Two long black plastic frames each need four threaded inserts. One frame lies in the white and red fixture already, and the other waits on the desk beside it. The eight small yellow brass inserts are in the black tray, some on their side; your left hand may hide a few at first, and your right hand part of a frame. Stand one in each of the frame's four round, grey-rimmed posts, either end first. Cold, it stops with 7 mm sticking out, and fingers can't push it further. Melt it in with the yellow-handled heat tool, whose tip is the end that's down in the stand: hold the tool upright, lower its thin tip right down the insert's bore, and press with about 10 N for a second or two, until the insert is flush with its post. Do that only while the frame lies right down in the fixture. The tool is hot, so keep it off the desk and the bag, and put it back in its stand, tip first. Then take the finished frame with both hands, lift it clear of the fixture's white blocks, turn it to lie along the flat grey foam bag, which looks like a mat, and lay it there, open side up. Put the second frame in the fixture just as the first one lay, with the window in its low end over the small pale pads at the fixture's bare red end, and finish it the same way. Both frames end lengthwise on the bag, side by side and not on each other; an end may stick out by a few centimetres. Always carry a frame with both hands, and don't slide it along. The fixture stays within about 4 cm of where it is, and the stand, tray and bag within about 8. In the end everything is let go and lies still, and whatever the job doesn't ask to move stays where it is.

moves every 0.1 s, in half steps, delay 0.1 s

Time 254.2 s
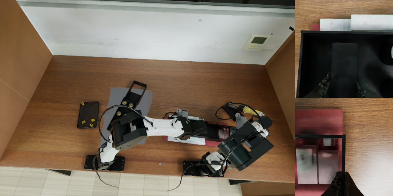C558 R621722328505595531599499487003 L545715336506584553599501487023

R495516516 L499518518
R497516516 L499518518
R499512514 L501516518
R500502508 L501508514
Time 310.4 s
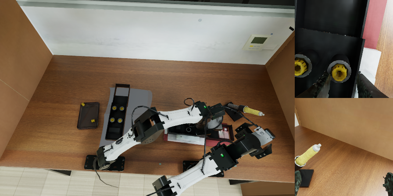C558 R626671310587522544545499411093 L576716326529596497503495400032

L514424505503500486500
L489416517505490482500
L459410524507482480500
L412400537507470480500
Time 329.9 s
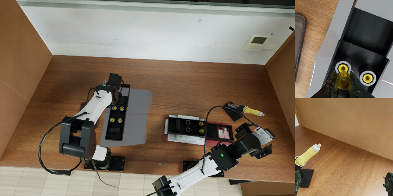C558 R626671310587522544545499411093 L463704364490593535598504518014

L669436483512564491490
L671442479512564491490
L671456471508564494490
L668470465502564496490
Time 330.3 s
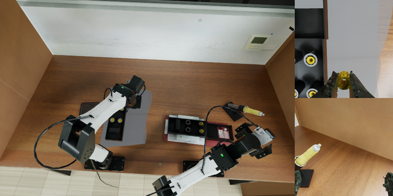C558 R626671310587522544545499411093 L490697359506592540598501482014

L666476463500564496490
L668478461502566496490
L670480459502568496490
L670482457502568496490
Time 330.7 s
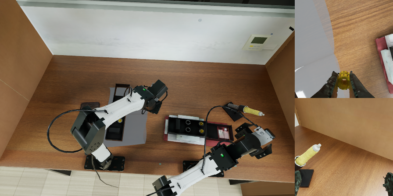C558 R626671310587522544545499411093 L517698353518593533586501450014

L670484457500568494490
L668490455500570494490
L666494453500572496490
L639520447496566500490
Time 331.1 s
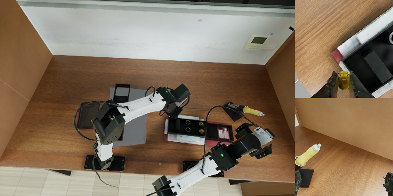C558 R626671310587522544545499411093 L543699347528593524564501423014

L613544444494558504490
L576552454494540504490
L554544467496524500490
L539512482500512494490
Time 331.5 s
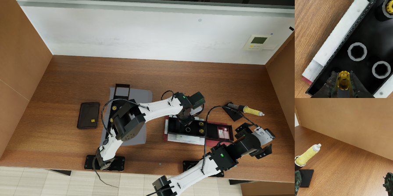C558 R626671310587522544545499411093 L554710341527595515547500412014

L529488488502508492490
L523480489502506492490
L523478489502506492490
L523478489502506492490
L523478489502506492490
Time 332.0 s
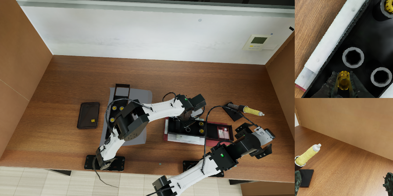C558 R626671310587522544545499411093 L556712341527595514545500411014

L520482491502504492490
L512486495500502494490
L504490498
L502490500
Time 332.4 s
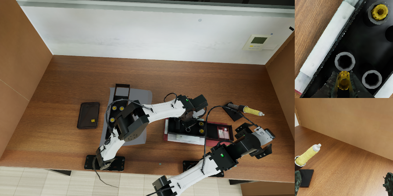C558 R626671310587522544545499411093 L558711340530594513543499410014

L502492500
L500494502
L500494500
L498496500
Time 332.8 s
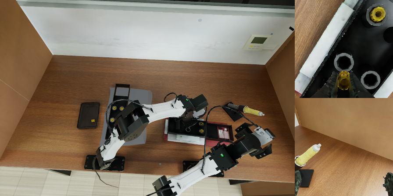C558 R626671310587522544545499411093 L559710340531594513543499410014

L498496500
L498496500
L498496500
L498496500
L498496500
L498496500
L498496500
L498496500
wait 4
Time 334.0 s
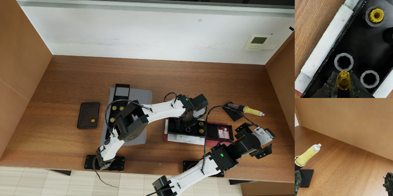C558 R626671310587522544545499411093 L559710340531594514543499410014

hold
L508512506502500500490
L519520513504500498490
L519528511
L510536507
L502544504498500506490
L498552502497500510490
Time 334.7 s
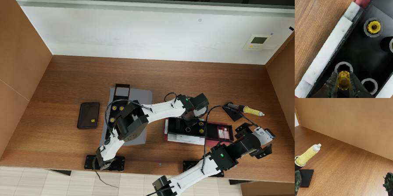C558 R626671310587522544545499411093 L562708341536592516543499410014

L496552502497500510490
L496552502497500510490
L498548502499500510490
L500548502498500508490
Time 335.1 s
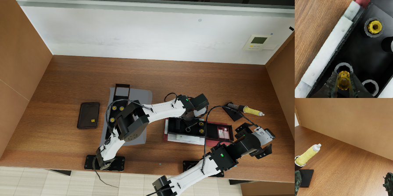C558 R626671310587522544545499411093 L562710341535592515543499410014

L500554502497500510490
L498558500497500510490
L496556500497500512490
L496548500497500510490
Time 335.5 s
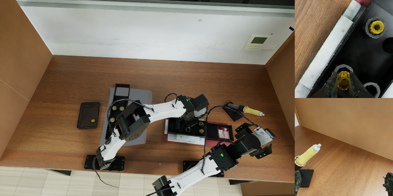C558 R626671310587522544545499411093 L562711341534593515543499410014

L496544500498500508490
L496542500498500508490
L496544500499500510490
L494544500497500510490
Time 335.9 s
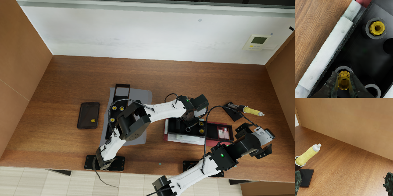C558 R626671310587522544545499411093 L562712341534593515543499410014

L496538500498500508490
L498524498
L498510500
L498510498
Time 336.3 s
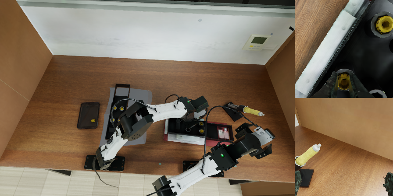C558 R626671310587522544545499411093 L562716341532594515543499410014

L498510498
L498510498
L498510498
L498510498
L498510498
L498510498
L498510498
L498510498
L498510498498500502519
L498508498498500502519
L498510496498500502515
L496508494
L496510492
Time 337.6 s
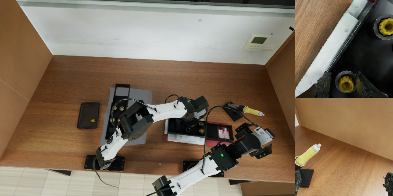C558 R626671310587522544545499411093 L562716342532594516543501410032

L496504494
L502482498
L502482500
L502482502
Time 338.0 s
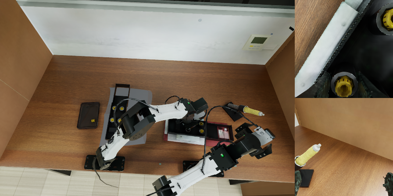C558 R626671310587522544545499411093 L561719341529595514543500410032

L502482502
L506454504
L508426506504500494500
L515418509505500490500
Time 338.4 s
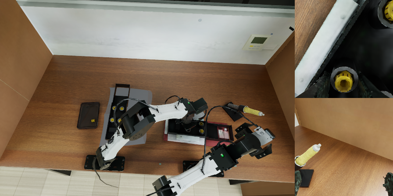C558 R626671310587522544545499411093 L559718340525596512543500410032

L519422511505500486500
L510428507505498488500
L506430508505498488500
L462428510495472484500
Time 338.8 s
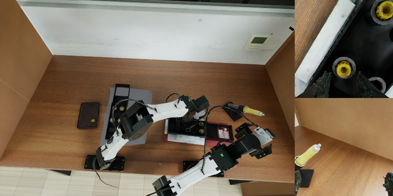C558 R626671310587522544545499411093 L558714339525596511543499410032

L419426514487446479500
L379432516477422477500
L363444523473410475500
L361462519469406478500
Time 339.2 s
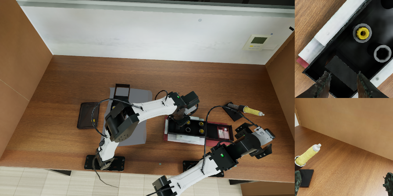C558 R626671310587522544545499411093 L541705340529595511567488427032

L363472513467404478500
L365478513465404478500
L365480513467404476500
L364484511467406478505
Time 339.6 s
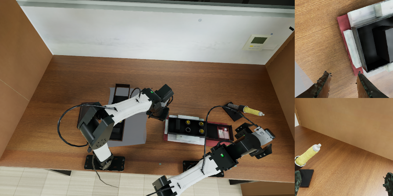C558 R626671310587522544545499411093 L517703343531595509592473471032

L364490507465408478505
L364496505465410478500
L364502505465410480500
L366506505467412480500
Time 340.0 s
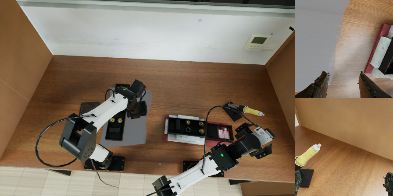C558 R626671310587522544545499411093 L492703345534594509590465525036

L366508505467414480500
L366508511471416480500
L365506519475418479500
L361508523477418481500
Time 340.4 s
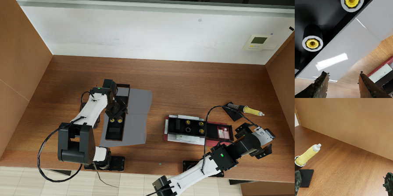C558 R626671310587522544545499411093 L470704348537592510567466566036

L357514526475420481500
L353518530477420483500
L346520534479420485500
L357538514471418484500
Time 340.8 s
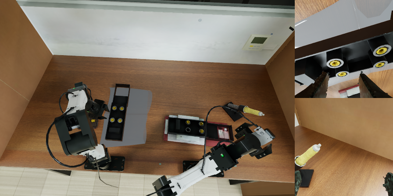C558 R626671310587522544545499411093 L444709351540591513526475593036

L367558493463418480500
L405564493471436485500
L432564504481456491500
L461536512492476498500
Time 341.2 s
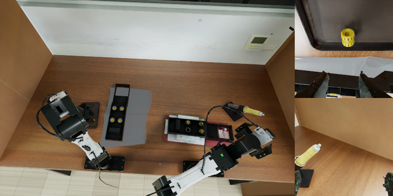C558 R626671310587522544545499411093 L424721350544589513484493599036

L476516507496486500500
L480500509500490504500
L481498511502492504500
L482498509502494504500
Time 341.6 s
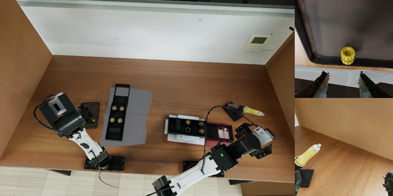C558 R626671310587522544545499411093 L424723350545589512481496598036

L482498509502494504500
L484498509
L488498507
L494500504
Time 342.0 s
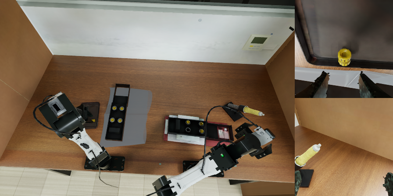C558 R626671310587522544545499411093 L422723351543589514478495597036

hold
hold
hold
L496516496496502500500
L492532494492502500500
